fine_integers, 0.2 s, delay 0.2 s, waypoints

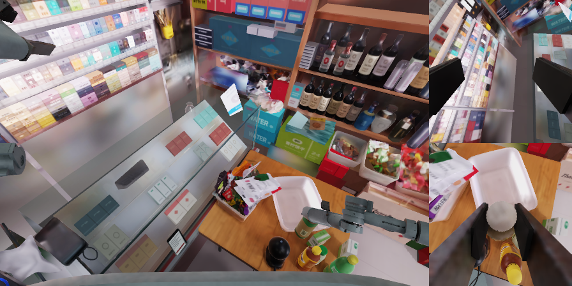R 424 -428 310, 54 -16 -83, -28 -96 0, 31. L 532 419 977, 89 2 -45, -31 -70 -64, 88. Base. Camera 24 0 1125, 71 0 -70, -1 -100 0
42409,-42800,30987,28946,-4110,8947,3050,53164,41878,97726,-21890,8962,-13351,8774,0,0,0

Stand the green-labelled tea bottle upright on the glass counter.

43782,-41130,39951,28911,-4047,9081,0,53173,41874,97710,-21894,8964,-13347,8774,-22,-3,-8
